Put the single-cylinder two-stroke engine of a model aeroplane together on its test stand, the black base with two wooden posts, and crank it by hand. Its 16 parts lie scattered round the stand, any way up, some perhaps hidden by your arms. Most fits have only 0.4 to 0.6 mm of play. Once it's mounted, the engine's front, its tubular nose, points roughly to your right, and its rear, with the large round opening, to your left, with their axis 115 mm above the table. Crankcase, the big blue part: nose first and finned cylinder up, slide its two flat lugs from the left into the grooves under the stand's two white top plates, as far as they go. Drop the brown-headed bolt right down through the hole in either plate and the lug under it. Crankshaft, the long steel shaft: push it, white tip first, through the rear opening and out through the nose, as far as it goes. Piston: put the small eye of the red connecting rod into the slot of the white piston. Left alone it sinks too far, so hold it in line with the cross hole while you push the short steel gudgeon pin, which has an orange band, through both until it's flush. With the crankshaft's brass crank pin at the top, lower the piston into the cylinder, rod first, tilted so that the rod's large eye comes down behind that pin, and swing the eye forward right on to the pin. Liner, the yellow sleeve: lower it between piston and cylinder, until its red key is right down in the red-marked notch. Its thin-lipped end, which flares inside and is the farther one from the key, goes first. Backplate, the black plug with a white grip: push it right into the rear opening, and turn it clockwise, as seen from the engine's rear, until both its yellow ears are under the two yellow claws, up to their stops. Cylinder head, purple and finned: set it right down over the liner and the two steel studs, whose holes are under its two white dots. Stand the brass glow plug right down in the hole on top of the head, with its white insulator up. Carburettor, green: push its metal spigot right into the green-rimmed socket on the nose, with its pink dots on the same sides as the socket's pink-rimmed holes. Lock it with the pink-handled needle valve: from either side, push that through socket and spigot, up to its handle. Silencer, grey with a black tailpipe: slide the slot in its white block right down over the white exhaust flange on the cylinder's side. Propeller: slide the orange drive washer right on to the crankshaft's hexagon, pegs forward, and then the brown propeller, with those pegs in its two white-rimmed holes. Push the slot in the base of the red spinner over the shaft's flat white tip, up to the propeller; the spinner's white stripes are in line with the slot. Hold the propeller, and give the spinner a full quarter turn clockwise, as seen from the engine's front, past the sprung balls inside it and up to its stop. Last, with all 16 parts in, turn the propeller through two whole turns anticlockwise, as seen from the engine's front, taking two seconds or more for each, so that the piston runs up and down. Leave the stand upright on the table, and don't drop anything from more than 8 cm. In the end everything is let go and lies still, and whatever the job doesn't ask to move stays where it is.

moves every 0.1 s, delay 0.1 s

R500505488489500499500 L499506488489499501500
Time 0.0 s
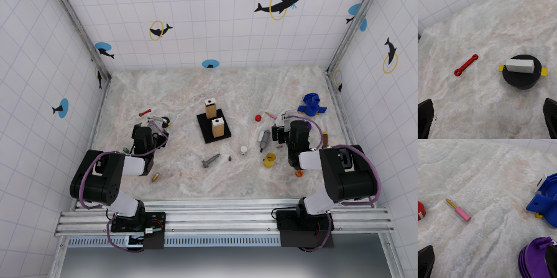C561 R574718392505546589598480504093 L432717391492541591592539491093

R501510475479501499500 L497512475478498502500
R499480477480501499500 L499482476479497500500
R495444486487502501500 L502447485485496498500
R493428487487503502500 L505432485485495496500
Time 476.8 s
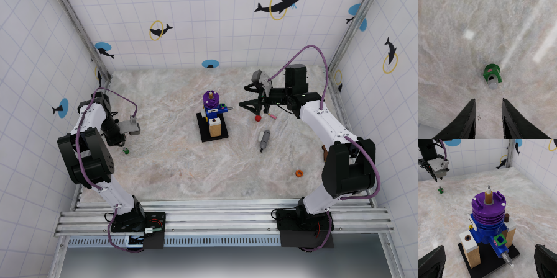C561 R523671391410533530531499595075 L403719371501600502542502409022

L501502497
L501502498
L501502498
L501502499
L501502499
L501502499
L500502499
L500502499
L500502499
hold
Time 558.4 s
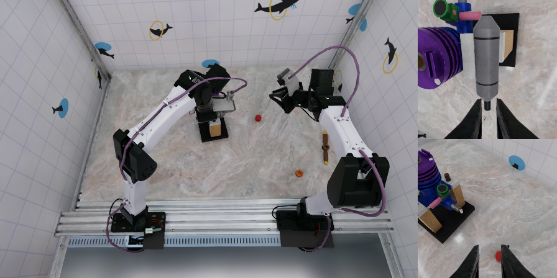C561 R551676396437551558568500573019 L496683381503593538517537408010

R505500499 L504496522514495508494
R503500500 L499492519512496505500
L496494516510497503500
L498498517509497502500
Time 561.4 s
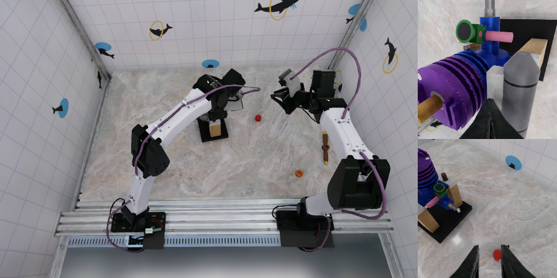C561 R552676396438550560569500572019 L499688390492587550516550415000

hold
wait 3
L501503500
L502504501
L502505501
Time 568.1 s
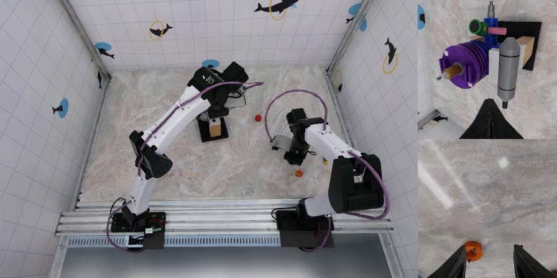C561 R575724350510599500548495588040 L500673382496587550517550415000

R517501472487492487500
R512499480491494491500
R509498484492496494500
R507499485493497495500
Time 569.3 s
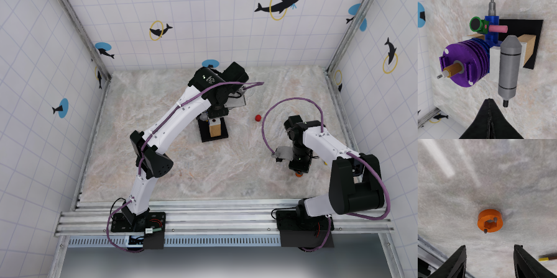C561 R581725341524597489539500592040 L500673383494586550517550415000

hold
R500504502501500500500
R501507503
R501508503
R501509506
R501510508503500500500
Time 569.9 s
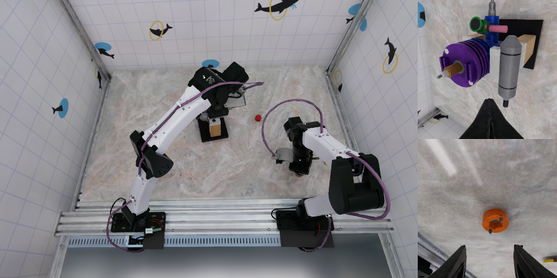C561 R581726340524596488538502592040 L500673383494586550517551415000

R501510509504500500500
R501510509504501501500
R501511510505501501500
R502510510504501501500
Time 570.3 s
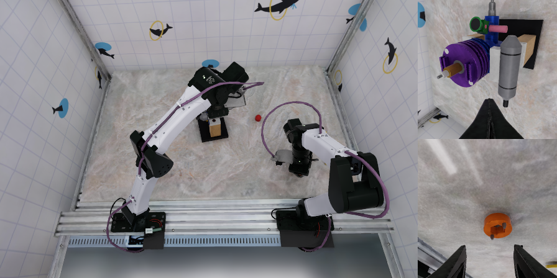C561 R581728339524596487538503593040 L500673383494586550517551415000

R502510509504501501500
R502510510504501501500
R502510509504501501500
R502510509504501501500
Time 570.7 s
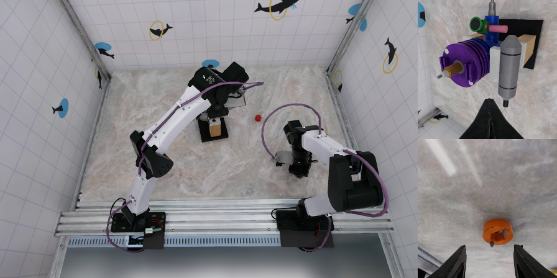C561 R582730339524596488537503593040 L500673383494586550517551415000

R503511508504501501500
R502510508504501500500
R502509508503502500500
R502508510504502500500
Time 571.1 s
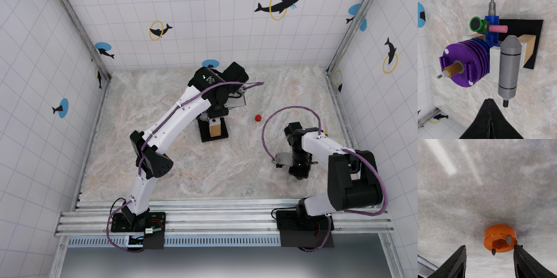C561 R582733338524596487537503593040 L500673383494586550517551415000

R502507509504502501500
R500500500500500500500
hold
R500499500
R500498500
R500497500
R499496500
R499497500
R500497500
R500497501
R500497501500501500494
R500497501500501500494
R499497501500501500488
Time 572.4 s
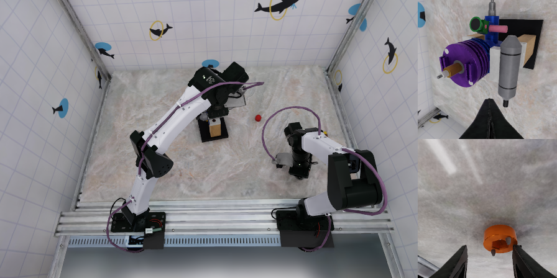C561 R583733338525596487537503593036 L500673383494586550517551415000

R499497502501501501488
R499498505502501501488
R499498505503500501488
R498498505502500501488
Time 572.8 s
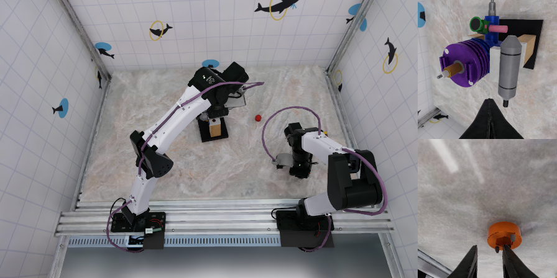C561 R583732337525596485537504593019 L500673383494586550517551415000

R498499504502500501491
R498499504502500501493
R499500502501500501495
hold
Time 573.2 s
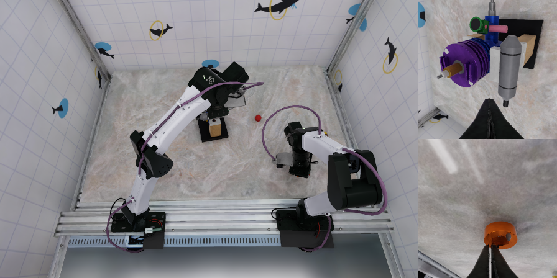C561 R583732338525596486537504593001 L500673383494586550517551415000

hold
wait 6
R499500501501500500540
R499500501501500500540
R499500501501500500526
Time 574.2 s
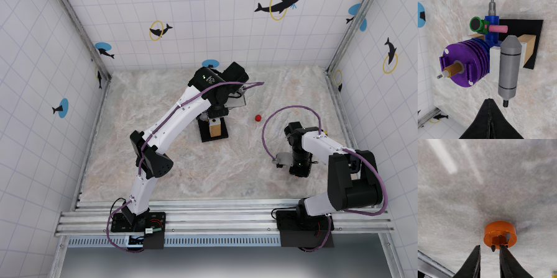C561 R583732338525596487537503593028 L500673383494586550517551415000

hold
hold
hold
hold
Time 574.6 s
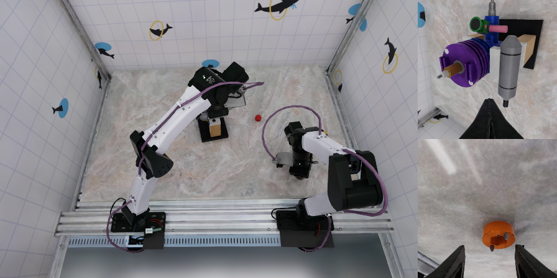C561 R582732339525596487537503593042 L500673383494586550517551415000

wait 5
R497487505502501500500
R493474511504502500500
R494475510503502500500
R497484502
R501496490495502500500
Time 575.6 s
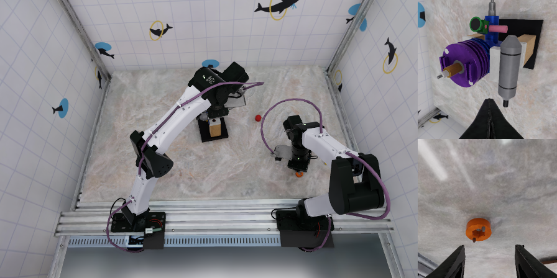C561 R580726344524597495537495593042 L500673383494586550517551415000

R502499488494501499500
R501499490495501500500
R501499491496501500500
R501499493496500500500
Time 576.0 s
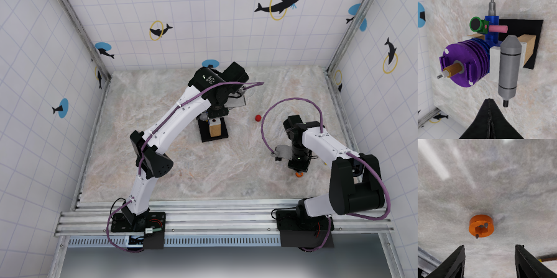C561 R581725343524597493538497592042 L500673383494586550517551415000

R501500496
hold
hold
hold
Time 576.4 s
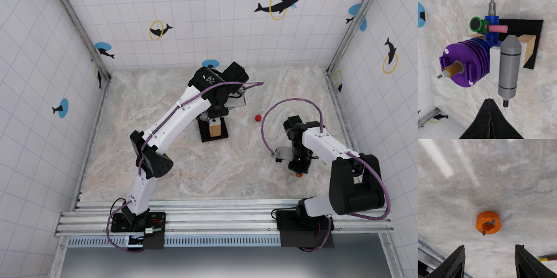C561 R581725341524597490538499592042 L500673383494586550517551415000

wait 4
R500504501500500500500
R501506502
R501507502501500500500
R502509502
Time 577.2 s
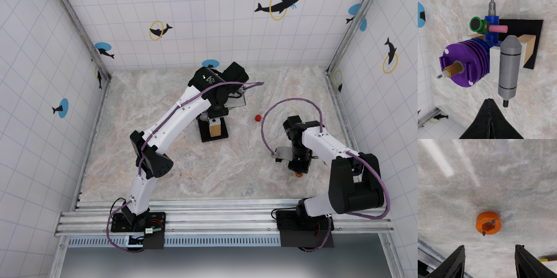C561 R581725341524596490538500592042 L500673383494586550517551415000

R503511502
R503512502
R504514500
R504515499
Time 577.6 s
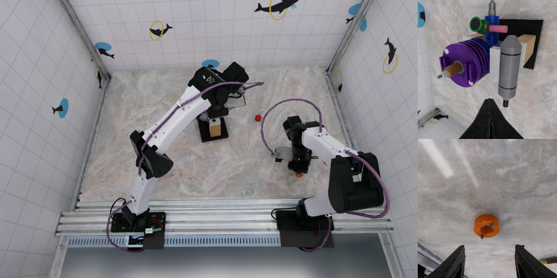C561 R581726342524597490538500592042 L500673383494586550517551415000

R504514499
R504514500
R504515500
R504514500
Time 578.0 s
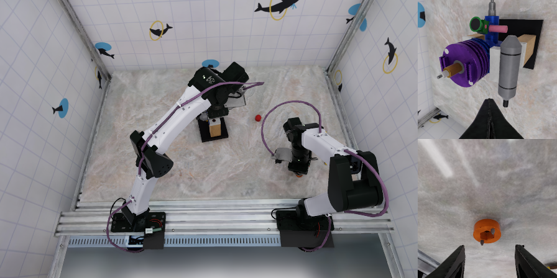C561 R581729342524597490538500592042 L500673383494586550517551415000

R505514498
R505514498
R505514498
R504512499
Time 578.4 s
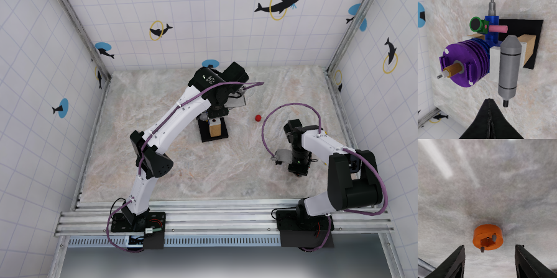C561 R582731341524597490538500592042 L500673383494586550517551415000

R504512500501501500500
R504511499
R504511497
R503509497
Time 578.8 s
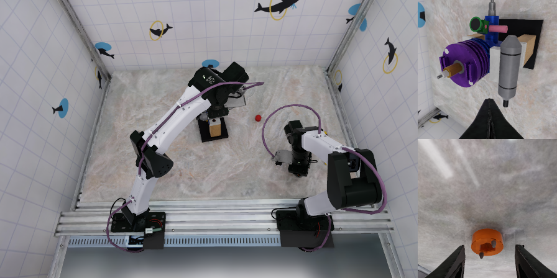C561 R582733341524597490539500592042 L500673383494586550517551415000

R503508498
R503507499
R503507498
R503507498
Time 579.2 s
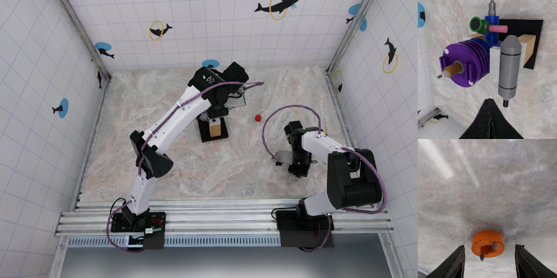C561 R582733341524597490539500592042 L500673383494586550517551415000

R502506499
R501503501
R501502501
hold
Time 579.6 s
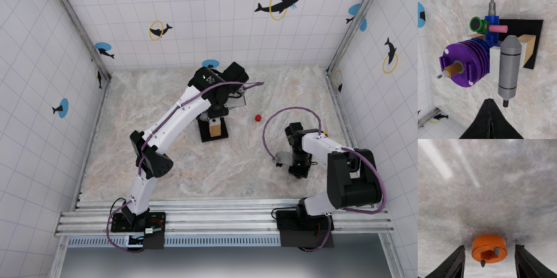C561 R583735341524597491539499592042 L500673383494586550517551415000

hold
hold
hold
R500500499499500499494
R500500499499500499494
